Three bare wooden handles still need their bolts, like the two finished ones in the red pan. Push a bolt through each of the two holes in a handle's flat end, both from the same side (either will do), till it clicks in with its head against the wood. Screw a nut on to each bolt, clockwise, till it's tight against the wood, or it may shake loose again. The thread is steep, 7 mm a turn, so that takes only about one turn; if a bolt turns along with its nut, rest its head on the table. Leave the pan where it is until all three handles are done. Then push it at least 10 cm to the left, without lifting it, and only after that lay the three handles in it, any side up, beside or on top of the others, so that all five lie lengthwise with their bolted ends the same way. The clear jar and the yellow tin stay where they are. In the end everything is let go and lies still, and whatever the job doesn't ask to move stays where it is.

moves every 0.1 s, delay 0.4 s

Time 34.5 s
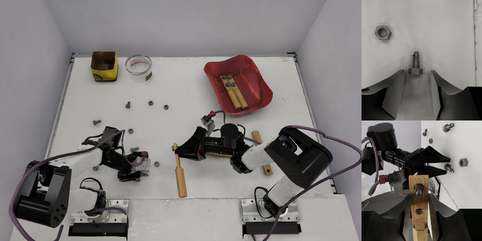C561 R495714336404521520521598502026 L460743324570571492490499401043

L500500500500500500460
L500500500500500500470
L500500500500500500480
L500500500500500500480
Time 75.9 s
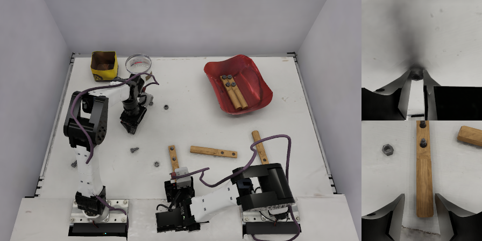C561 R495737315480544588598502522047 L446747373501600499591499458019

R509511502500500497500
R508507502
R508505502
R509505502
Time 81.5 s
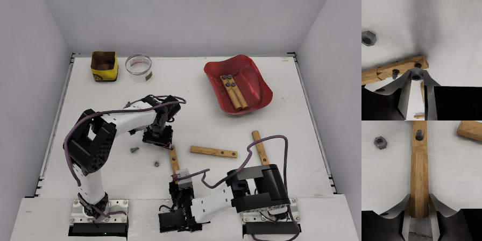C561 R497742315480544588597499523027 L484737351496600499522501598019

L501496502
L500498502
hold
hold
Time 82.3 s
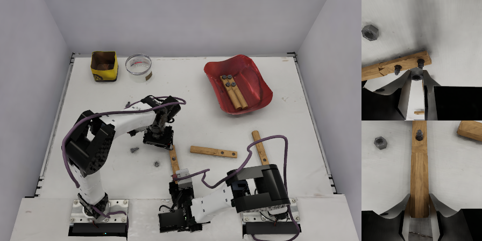C561 R497742315480544588597499523027 L485736350499600499521501598019

L505503504
L504504504
L505507504
L505509504
L504509503
L503509502
L502509501
L502509500
L502509500
L502507500
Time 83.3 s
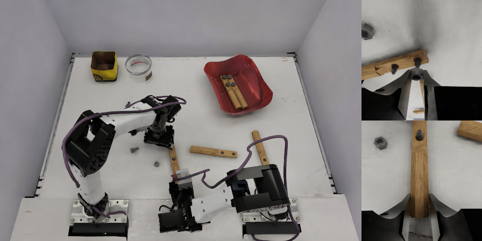C561 R497742315480544588597499523027 L486736351500600501521500598019

L502502501
L501498502
L501498501
L501498501
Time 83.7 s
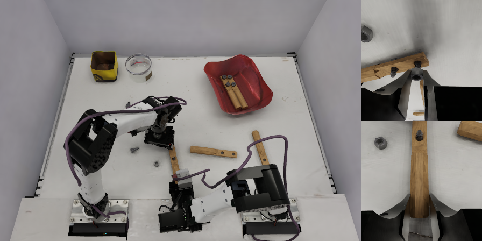C561 R496742315480544588597499523027 L486739351498600499521502598019

hold
hold
hold
L498501498
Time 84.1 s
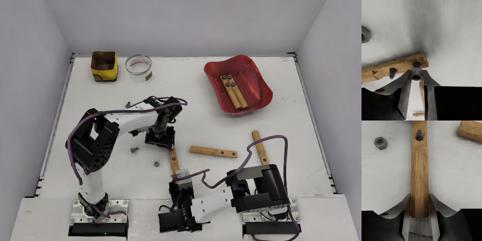C561 R496742315480544588597499523027 L486739351499600499521501598019

L498501498
L498501498
R501502500 L498501498
L498501499
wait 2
L498502499
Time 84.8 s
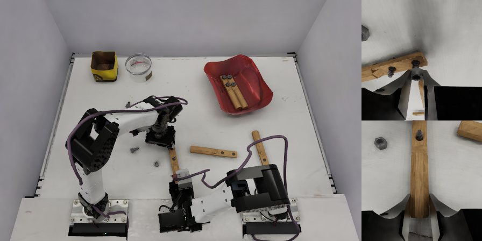C561 R496742316480544588597499523027 L487738351499600499521501598019

L498503500
L497504500
L497506499
L497508499
L497511498
L496514498500508500490
L496515498500516500490
L496513498500538500490
L496511497499557501490
L496509498499573501490
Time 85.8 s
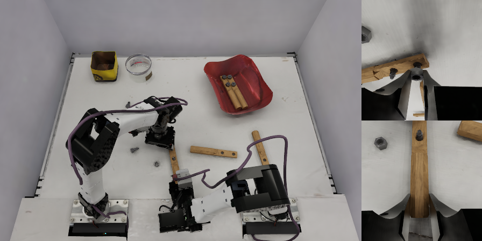C561 R496742316480543588597499523027 L486739351499600499522501598019

R501502500 L496509497498581501490
L495510496499585501490
L494510496499586501490
R501502500 L494510496499587502490
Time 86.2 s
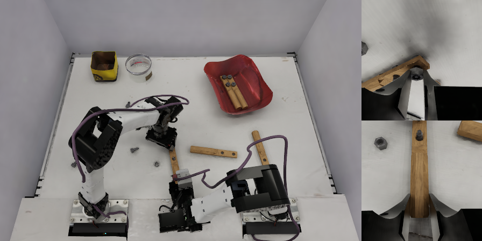C561 R496742316480543588597499523027 L487741351499600500557500582019

R501502499 L493510495499588502490
R501502500 L492510495499589503490
L492511495499589503490
L491511495498589504490
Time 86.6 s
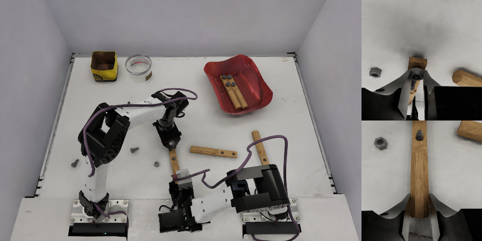C561 R496742316480543588597499523027 L488741352501600501598499519019

L490511496498588504490
L489511496498588505490
R501502500 L489512496498587505490
R501502499 L489511496498578505490
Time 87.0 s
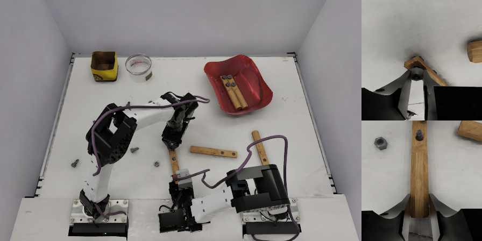C561 R496742316480543588597499523027 L489741352502600503582500443019

R501502500 L489512497498568504490
R501502500 L489512498498560504490
R501502500 L489512498498556503490
R501502499 L489512498498554503490
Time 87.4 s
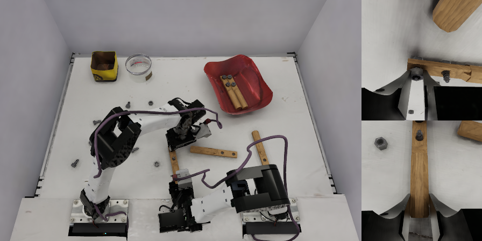C561 R496742316480543588597499523027 L490741351502600502516502401019

R501502500 L490512499498553503490
R501502500 L490512499498553503490
R501502500 L490512499498552503490
R501502499 L492506500499547503490
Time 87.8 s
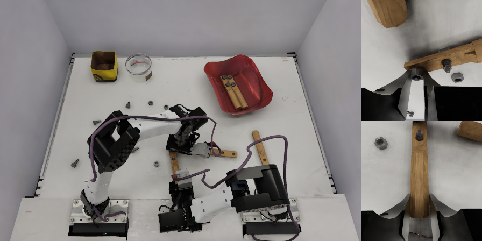C561 R496742316480543588597499523027 L490741350502600502462502407019

R501502499 L494499501499541503490
R502502499 L495499501499528503490
R501502500 L495499501500518502490
R501502500 L495499501500510500490
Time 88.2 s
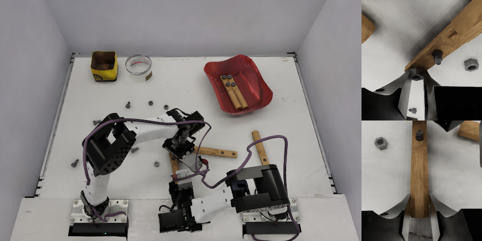C561 R496742316480543588597499523027 L489742349501600500424501435019

R501502499 L495499501501506500490
R502502499 L495499501501504500490
R502502499 L495499502
R502502499 L496499502
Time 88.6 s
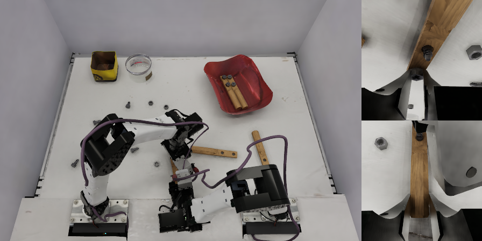C561 R496742316480543588597499523027 L489742349499600498412498452019

R502502499 L496499501
R502502499 L496499501
R502502500 L497499501
R502502500 L497499501
